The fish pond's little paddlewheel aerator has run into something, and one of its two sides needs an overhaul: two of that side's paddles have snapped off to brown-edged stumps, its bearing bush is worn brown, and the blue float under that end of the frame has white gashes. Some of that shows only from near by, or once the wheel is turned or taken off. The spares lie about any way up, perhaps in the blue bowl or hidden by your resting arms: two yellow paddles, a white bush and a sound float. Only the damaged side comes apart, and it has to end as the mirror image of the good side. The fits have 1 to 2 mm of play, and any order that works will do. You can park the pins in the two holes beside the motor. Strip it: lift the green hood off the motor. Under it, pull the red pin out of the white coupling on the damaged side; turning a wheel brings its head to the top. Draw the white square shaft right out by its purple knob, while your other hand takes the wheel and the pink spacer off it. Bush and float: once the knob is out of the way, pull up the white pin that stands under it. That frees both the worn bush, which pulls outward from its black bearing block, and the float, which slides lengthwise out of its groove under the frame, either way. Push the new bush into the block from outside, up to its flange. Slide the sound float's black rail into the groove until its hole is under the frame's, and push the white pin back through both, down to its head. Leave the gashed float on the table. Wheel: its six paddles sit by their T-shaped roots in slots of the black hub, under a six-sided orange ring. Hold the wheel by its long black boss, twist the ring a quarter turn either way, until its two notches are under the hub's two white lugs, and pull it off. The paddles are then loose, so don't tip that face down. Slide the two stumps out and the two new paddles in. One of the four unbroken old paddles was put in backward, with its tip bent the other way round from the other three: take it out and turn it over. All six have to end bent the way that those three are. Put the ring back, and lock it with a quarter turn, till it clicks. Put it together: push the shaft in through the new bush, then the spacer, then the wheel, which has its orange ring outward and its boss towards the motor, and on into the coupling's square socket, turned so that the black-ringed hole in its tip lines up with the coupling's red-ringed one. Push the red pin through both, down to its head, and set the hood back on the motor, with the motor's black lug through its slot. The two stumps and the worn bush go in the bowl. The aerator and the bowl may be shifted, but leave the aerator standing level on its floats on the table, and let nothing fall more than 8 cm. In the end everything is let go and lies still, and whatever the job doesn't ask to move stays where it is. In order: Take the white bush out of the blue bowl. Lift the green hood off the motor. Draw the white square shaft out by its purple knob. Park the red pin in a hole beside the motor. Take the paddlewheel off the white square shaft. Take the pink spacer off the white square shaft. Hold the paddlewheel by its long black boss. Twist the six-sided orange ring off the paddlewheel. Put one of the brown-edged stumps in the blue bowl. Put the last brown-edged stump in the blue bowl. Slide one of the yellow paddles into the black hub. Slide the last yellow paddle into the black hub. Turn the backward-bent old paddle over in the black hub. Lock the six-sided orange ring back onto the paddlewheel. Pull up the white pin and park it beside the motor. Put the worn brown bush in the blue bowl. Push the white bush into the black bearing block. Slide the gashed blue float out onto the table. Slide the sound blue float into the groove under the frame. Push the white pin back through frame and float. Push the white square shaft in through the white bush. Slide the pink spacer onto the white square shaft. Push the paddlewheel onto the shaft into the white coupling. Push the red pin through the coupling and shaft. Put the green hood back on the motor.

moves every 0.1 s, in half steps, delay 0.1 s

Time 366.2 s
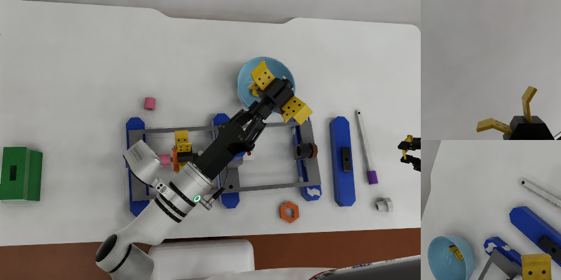C574 R632668286452580536547559434030e669555229 L548639296566478572524415452022e473631194

R463462512502516518500
R456458516500518522500
R462462514502514518500
R460464514500514520500
